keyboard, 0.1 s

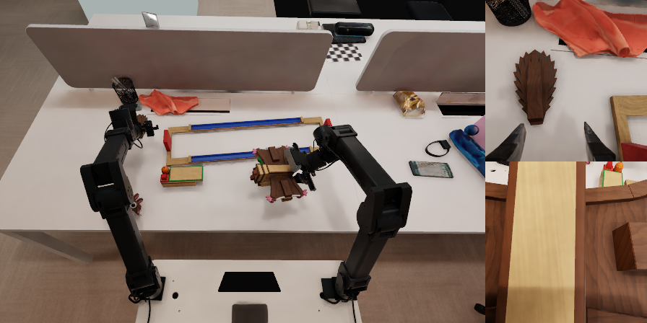R 152 752 415, -79 59 -17, -24 -5 97, 31. L -395 825 673, -7 67 74, 99 -5 13, 52. Camera 915, 2 85 53, 100 -2 0

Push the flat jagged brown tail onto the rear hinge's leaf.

R> x31 L> a6 f6 w1 k1 q1
